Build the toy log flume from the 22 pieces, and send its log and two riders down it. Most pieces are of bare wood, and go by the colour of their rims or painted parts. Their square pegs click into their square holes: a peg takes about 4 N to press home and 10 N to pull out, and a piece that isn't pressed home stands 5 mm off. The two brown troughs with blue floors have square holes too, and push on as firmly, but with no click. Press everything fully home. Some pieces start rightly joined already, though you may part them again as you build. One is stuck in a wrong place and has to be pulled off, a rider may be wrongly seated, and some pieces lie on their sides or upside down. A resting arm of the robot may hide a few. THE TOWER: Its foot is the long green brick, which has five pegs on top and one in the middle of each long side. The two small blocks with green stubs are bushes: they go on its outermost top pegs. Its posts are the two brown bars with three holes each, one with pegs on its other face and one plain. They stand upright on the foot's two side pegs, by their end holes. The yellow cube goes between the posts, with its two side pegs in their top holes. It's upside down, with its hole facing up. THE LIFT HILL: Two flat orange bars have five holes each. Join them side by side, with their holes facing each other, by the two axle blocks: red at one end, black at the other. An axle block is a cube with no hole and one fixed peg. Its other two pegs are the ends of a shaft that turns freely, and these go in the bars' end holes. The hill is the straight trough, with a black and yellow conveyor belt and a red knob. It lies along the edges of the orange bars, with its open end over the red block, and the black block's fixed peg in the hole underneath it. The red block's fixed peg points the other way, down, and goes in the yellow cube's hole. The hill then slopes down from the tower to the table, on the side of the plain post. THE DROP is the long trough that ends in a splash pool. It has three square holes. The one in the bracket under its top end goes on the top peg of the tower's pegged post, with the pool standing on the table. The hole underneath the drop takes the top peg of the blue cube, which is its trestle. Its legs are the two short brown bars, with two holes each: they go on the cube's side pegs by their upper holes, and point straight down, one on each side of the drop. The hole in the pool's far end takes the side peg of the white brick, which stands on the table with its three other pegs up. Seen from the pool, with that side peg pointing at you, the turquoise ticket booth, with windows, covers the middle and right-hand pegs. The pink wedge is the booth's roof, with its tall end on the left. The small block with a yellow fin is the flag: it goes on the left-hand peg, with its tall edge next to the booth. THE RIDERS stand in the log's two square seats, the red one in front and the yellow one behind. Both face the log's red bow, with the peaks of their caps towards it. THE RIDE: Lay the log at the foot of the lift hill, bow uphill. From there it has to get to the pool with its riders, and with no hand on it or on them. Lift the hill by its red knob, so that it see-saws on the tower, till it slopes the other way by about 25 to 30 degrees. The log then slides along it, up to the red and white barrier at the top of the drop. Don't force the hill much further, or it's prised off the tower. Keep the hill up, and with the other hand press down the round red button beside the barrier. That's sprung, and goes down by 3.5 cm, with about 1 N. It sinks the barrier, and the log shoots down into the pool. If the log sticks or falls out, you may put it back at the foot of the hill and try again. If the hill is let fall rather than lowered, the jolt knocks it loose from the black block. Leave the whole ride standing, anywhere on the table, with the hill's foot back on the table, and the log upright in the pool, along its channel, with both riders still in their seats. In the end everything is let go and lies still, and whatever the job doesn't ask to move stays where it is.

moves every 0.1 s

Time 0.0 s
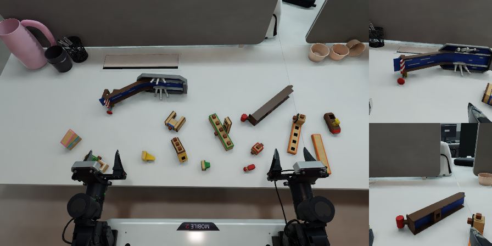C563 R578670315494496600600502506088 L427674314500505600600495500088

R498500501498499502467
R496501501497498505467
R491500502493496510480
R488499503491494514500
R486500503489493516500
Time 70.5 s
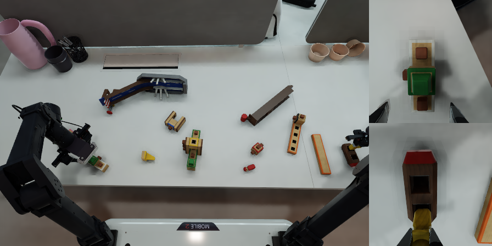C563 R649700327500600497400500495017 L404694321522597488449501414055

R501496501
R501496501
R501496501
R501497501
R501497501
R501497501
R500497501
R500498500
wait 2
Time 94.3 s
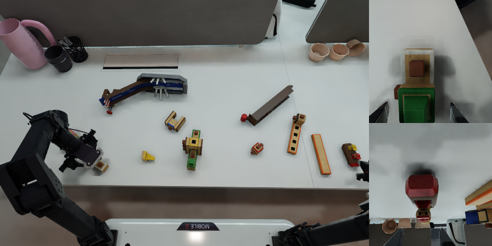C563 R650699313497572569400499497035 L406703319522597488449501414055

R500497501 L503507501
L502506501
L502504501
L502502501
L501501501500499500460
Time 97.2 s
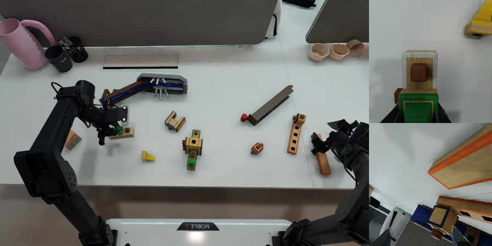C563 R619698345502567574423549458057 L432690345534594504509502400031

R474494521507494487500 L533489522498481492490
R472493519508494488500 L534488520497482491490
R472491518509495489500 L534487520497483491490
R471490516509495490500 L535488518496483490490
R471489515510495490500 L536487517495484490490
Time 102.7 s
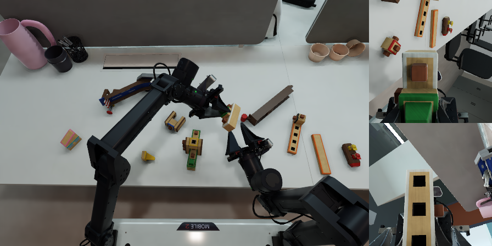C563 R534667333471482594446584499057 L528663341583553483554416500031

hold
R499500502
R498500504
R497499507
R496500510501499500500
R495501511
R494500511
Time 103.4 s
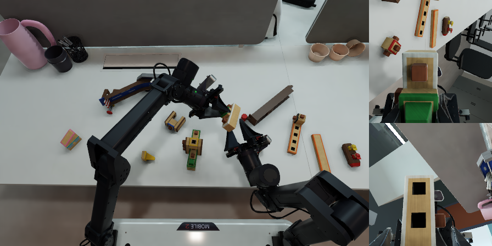C563 R534666337472481594445584501057 L528663341583553483554416500031

R494498510
R494499510
R495501507
R495502506
R495502507
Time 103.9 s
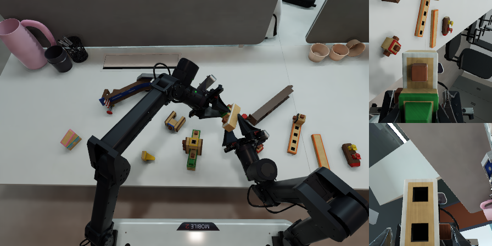C563 R532665341472480594445583501057 L528663341583553483554416500031

R495501508
R496502507
R496502506
R496502504
R497503502
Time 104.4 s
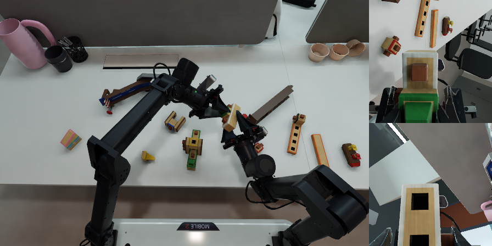C563 R532665343472480594445583501057 L528663341583553483554416500031

R498503501499499500460
R498502500499499500460
R498501500500500500460
R499501500500500500460
R499500500500500500460
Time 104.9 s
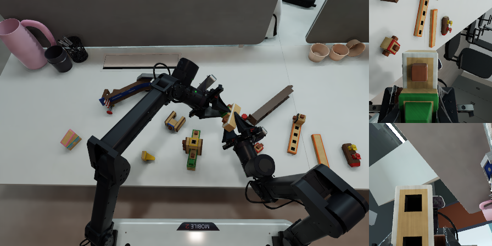C563 R531665343471481594445583500043 L528663341583553483553415500031

R499500500500500500460
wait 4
R503504501499502499490 L496501505501498501490
R506507501497503499490 L493502508501497502490
R508510502496504499490 L492502510501497502490
R510512502496505498490 L491502511501497503490
R512512503496506498490 L490502513502496502490
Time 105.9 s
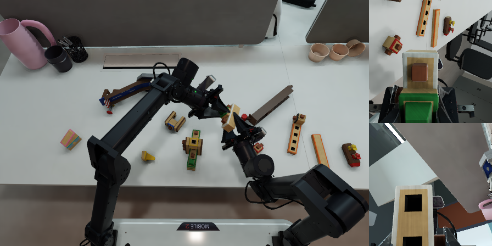C563 R531666343470481594445583499043 L527663341582554483555416501031

R514515503495507497490 L488503515502495502490
R516516504495507497490 L487503517503495503490
R518515504495508497490 L485501519503494503490
R519516504494509497490 L484501519503494503490
R519517505494510497490 L485501519503494502490
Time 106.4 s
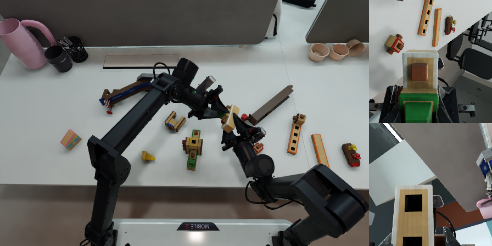C563 R530667343469482593445584498043 L527664341582554482556417502031

R520517505494510497490 L485501519504494502490
R520517505494510498490 L486501519504494502490
R520515505495510498490 L486500519504494502490
R520514505495510498490 L486499519504494502490
R520514505495510498490 L486499519504494502490
R520514505495510498490 L486499519504494502490
R520514505495510498490 L486498519504494502490
R521516505494511497490 L485499520504494503490
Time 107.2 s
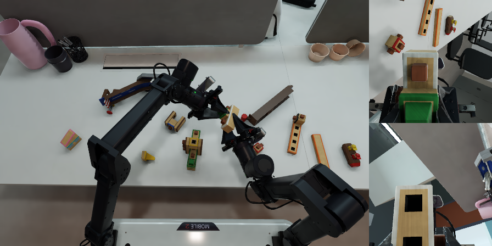C563 R530667343469483593445584497042 L527664341582554482556417502031

R522518505494511497490 L483499522504493503490
R523521505493512496490 L482500523505493503490
R524523506492512496490 L482501524505493503490
R525524506492513496490 L481501525505492504490
R526526506491513495490 L480501526505492504490
R527525506491514495490 L480501526505492504490
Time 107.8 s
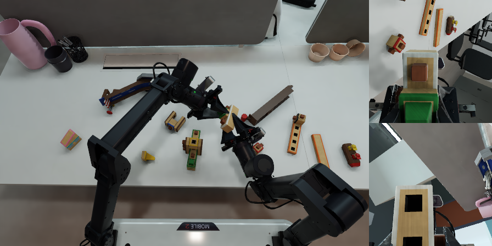C563 R530667343468483593445584497042 L526664341582555482556417502031

R527524506492514495490 L480501526505492503490
R527524506492514495490 L481500526505492503490
R527524506492514495490 L481500526505492503490
R527523506492514495490 L481500526506492503490
R527523506492514495490 L481500525505492503490
R527524506492514495490 L481500526505492503490
R527523506492514495490 L481500526506492503490
R528525506491514495490 L479500527506492503490
R529527507491515495490 L478500528506491504490
R530529507490516495490 L477500529506491504490
R532530507490516494490 L476500531506490504490
R532529507490516494490 L476500530506490504490
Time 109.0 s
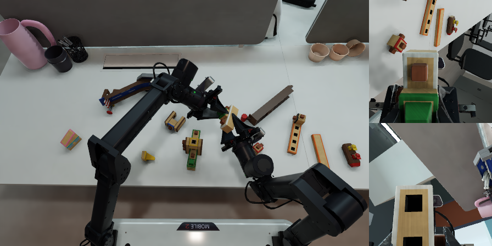C563 R530668343468483593445584496042 L526665341581555482556418503031

R532529507490516494490 L477499530506490504490
R532529507490516494490 L477499531506490504490
R532528507490516494490 L477499530507491504490
R532528507490516494490 L477498530507491504490
R533528507490517495490 L477498530507491504490
R533529507490517495490 L477499531507491503490
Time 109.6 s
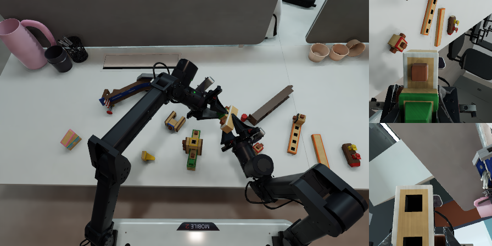C563 R529668343468484593446584496043 L526665341581555482557418503031

R533529507490517495490 L477499530507491503490
R534530507490517494490 L476499532507490504490
R535531507489518494490 L475498533507490504490
R536532507489518494490 L474498534507489504490
R537534507488519494490 L473498535508489504490
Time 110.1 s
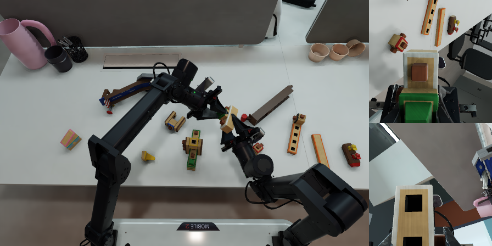C563 R529668343468484593446584496043 L526665341581556482557418503031

R537533507488518494490 L474498535508489504490
R537533507489519494490 L474498535508489504490
R537533507489519494490 L474498535508489504490
R537533507489519494490 L474498535508489504490
R537532507489519494490 L474497534508489503490
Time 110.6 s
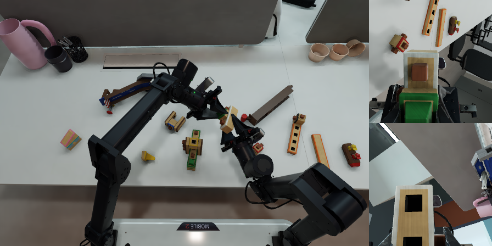C563 R531670343471486595446584495043 L524666343581557484558419503031

R537532507489519494490 L474497534507489503490
R523521505492511495490 L482495523505493501490
L502500500
L506501496
hold
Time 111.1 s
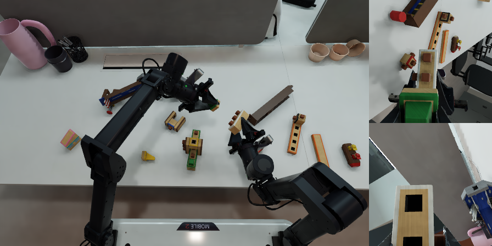C563 R540678345484497599450587495043 L519664349580559494560420503031

L498501503
L498501502
hold
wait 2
R501500502500501499490 L500505499501500503490
R503500505499501497490 L500510499502499505490
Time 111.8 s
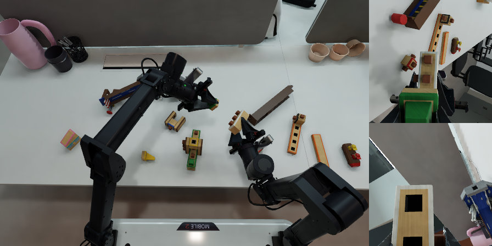C563 R540678345484497599451587495043 L518665350580560495560420503031

R505499508498502495490 L498522498503498512490
R506499510497502494490 L497529498505497517490
R506500510496502494490 L496531495507498520490
R507501510496502494490 L493533495507499521490
R507500510497501493490 L489531496508499521490
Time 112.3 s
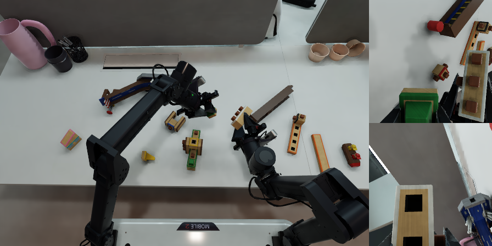C563 R544678349487503599459591492043 L517677349562578503578438498031

R507499509497501493490 L487529496509499522490
R507498509497502494490 L485526495509500522490
R507499508496502494490 L485520496509500521490
R508499508496502494490 L485516497508500518490
R509498508496501494490 L485512497507501516490
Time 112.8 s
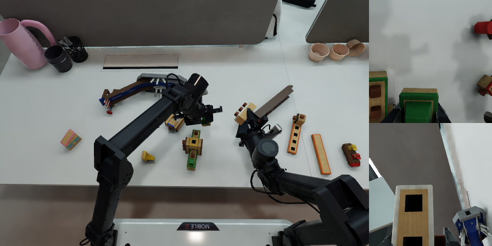C563 R547677353490509599468594488043 L512688347537592512593464491031

R509497507497501494490 L486509497506501514490
R509497506497502494490 L487507498506501513490
R509497506497502495490 L487507498506501513490
R509496506497502495490 L487506498506501513490
R507497504497501496490 L486506498506501513490
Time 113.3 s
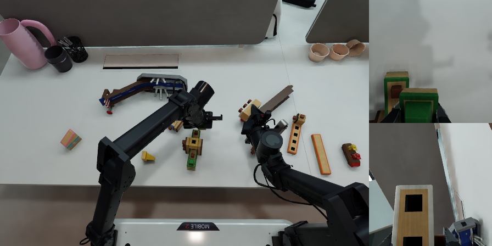C563 R552676355493515599475595484043 L508692345521596518597482486031

R504498503498500497490 L486506498506501513490
R502499502 L486506498506501513490
R501498502 L486505498507501513490
R500497501 L488506499506501511490
R500497501 L491505501505501508490
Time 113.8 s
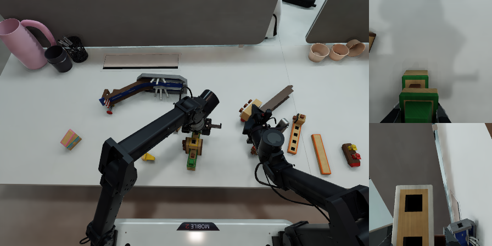C563 R552677355492517598477596481043 L504697344506597524598499482031

R500497501 L493503503504500505490
R501497501 L495503502503500503490
R501497501 L496504502502499502490
R500498501 L496503502
L497502502
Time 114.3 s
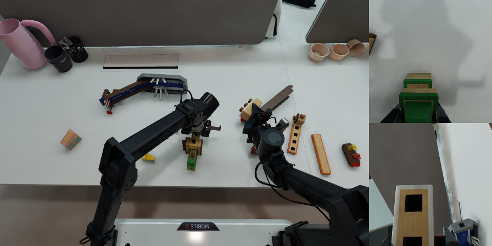C563 R552676356492517598477596482043 L504699344504597525598500482031

L496502501
L496500501
L496499501
L496498502
L496498502
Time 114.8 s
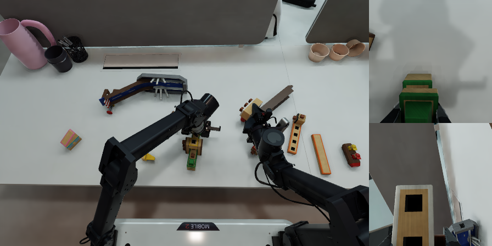C563 R552676356493516598477596482043 L504700344504597526598501482031

L496498502
L497498501
L498498500
L499498500
hold
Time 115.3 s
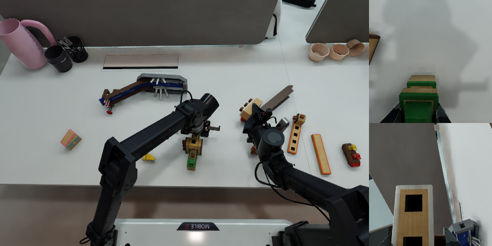C563 R552676356493516598477596482043 L503700344502596527598502482031

hold
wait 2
L500500500
L500502499
L500504499500499500490
L500505499
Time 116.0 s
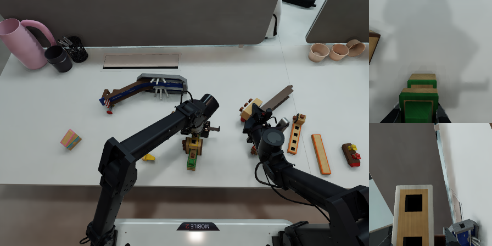C563 R552676356493516598477596482043 L503700344502596527598503482031

L500506500
L500506500
L501506501
L501506501
L500506500
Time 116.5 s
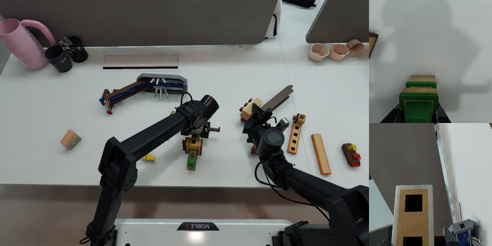C563 R552676356493516598477596482043 L503701344502596527598502483031

L500506500
L500505499
L500504499
L500504499
L500503500
L500503500
L500503499
L500503499
L500503500
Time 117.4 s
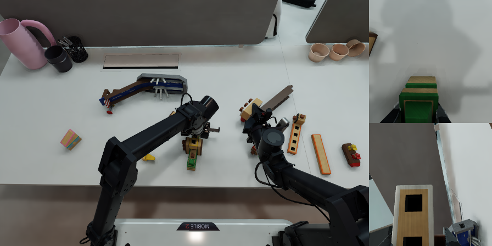C563 R552676356493516598477596482043 L503702344502596527598503483031

hold
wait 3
L499505498499500501490
L498510496497500502490
L497512495497500502490
L497514494497501502490
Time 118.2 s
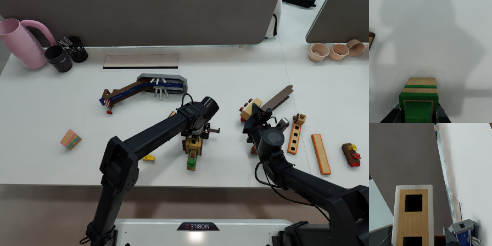C563 R552676356493516598477596482043 L503704344502596527598503483031

L494519491495501503490
L492524487493501504490
L492524487493501504490
L493522487493500504490
L493522487493500505490
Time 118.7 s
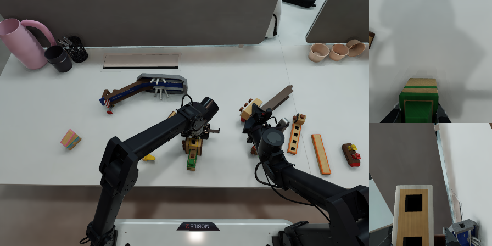C563 R552676356493516598477596482043 L503704344502596527598503483031

L493522488493501505490
L492522488493501505490
L495516491495501503490
L497509495497500501490
L499503498499500500490
L502497501500500499490
L502498500
hold
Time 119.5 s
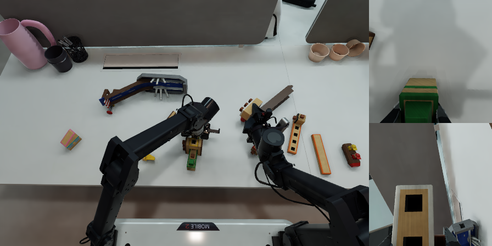C563 R552676356493516598477596482043 L503704344501596527598504483031

hold
hold
hold
hold
hold
hold
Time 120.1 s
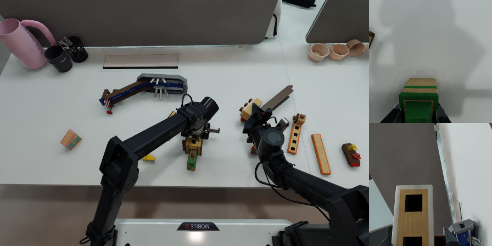C563 R552676356493516598477596482043 L503704344502596527599503483031

hold
L500500500500500500520
L500500500500500500520
L499500500500500500517
hold
L499495500
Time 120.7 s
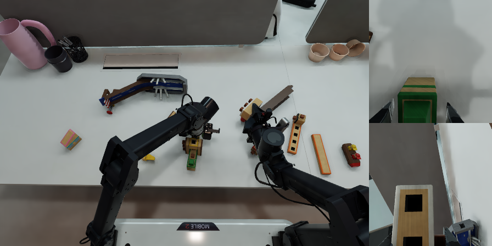C563 R552676356493516598477596482043 L503704344502597526599502483049

L499491498
L497479496
L496469493
L491461496502498500500
L485462499502497499500
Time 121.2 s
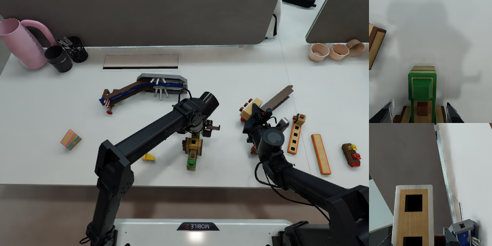C563 R552676356493516598477596482043 L502693342503596527599501483049

L484471501501497500500
L481473504501496500500
L476473506502496499500
L473470506502495498500
L485477509502499494500
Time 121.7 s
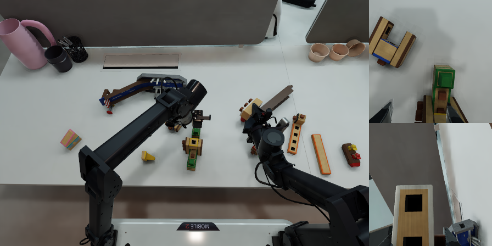C563 R552676356493516598477596482043 L493680344505595530599499490049

L497487510501504491500
L514499514503510487500
L525505516504514485500
L530507516506516484500
L530506516507517484500
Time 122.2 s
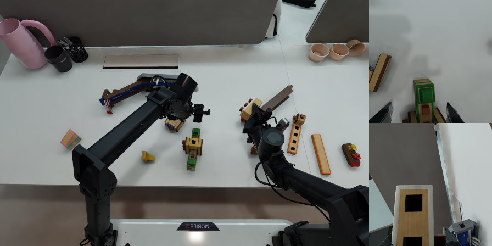C563 R552676356493516598477596482043 L500681350528591531594479474049

L527505515508517485500
L526501516509516485500
L524500514510516486500
L523499512511517486500
L521497511512517486500
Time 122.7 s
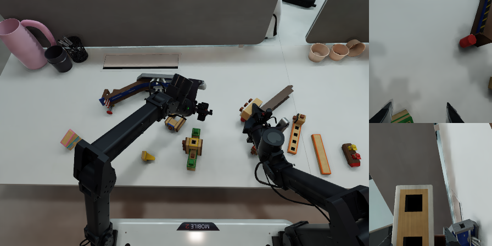C563 R552676356493516598477596482043 L510683357554578532579465449049

L520496510512517487500
R497501501499498500490 L517494508513516487500
R494502503497496501490 L516493506514516487500
R486505505493490502490 L514492505515516488500
R480508506490486502490 L513490504516516488500
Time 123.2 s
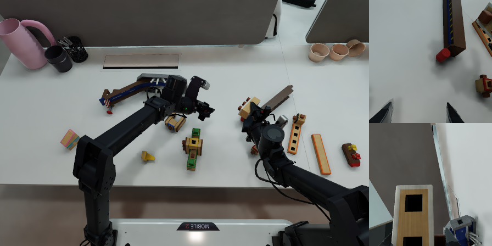C563 R551676357489519598477595479043 L516682360572562530560464429049

R477510504487484503490 L510491502516515488500
R476511502486483504490 L508491500516515488500
R478510499486483506490 L507490499517515489500
R479510496485483506490 L506489497517515489500
R480507493485484507490 L504489495518515490500
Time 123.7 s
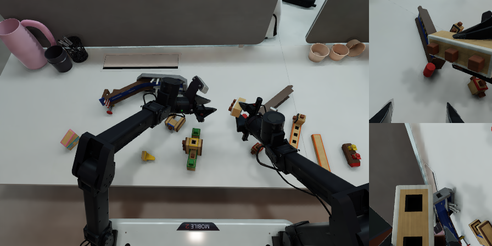C563 R540679358461537585479586453043 L519679361588541523536475410049

R480505491485484507490 L502490494518515490500
R482502488485485508490 L501490493519514490500
R483500486484485509490 L500491491519514490500
R485498485485487509490 L498491489519513491500
R486497485485487509490 L496491488519513491500
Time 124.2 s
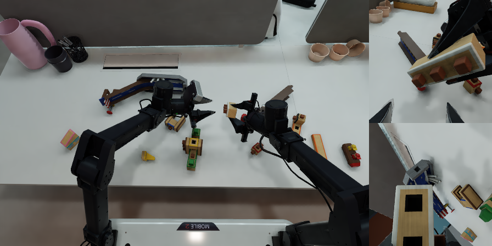C563 R533678353440547565482571432043 L519675358596524514515496401049

R488495484485488510490 L496492488519512491500
R489493482485488510490 L496492488519512492500
R489489480485488511490 L495495487518511493500
R489486479484488512490 L495496486517511493500
R491485479485489512490 L495497487515510493500
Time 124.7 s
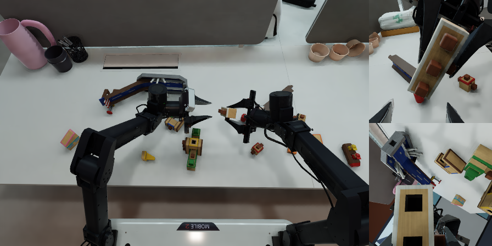C563 R529672346424547544484553417043 L517673353599511502500520402049

R493487481487490510490 L496497488513508494500
R495489484489492508490 L497498490511506496500
R496492487491494507490 L498498489511506496500
R496494490494496506490 L498499489511507496500
R497495492495497504490 L499499490510506496500
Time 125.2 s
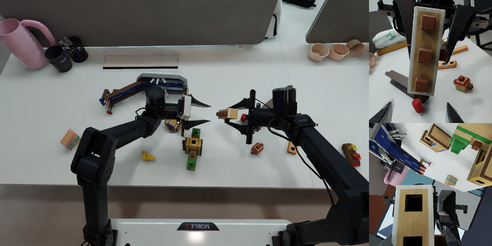C563 R527668342416544533487542410043 L516672349600504494493536407049

R498496494496497503490 L502500494506504498500
R498497495497498502490 L505501496503502499500
R498499496498498502490 L506501497
R498499496 L505500498
R498499496 L505499499
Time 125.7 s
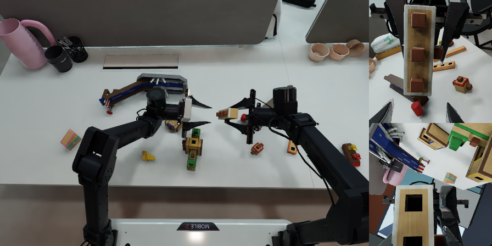C563 R527667341416544531487540409043 L517672348600504492491539408049

R498499496 L503499500
R499499497
R499500498
hold
hold
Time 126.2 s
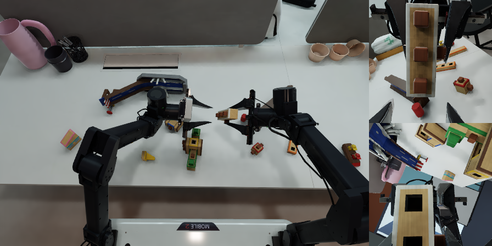C563 R527667341415543530488539409043 L517672348600504492492539408049

hold
L503501500
L504501499
L508501499
L510500500
